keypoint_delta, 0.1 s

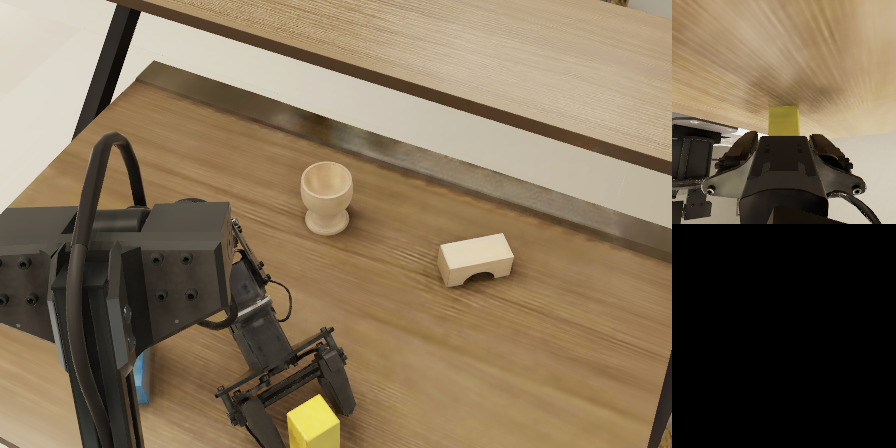R -21 565 279, 46 59 -67, 83 -3 55, 49. Camera 604, 0 76 65, 100 0 0

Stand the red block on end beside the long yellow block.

R500496500495499496503499501
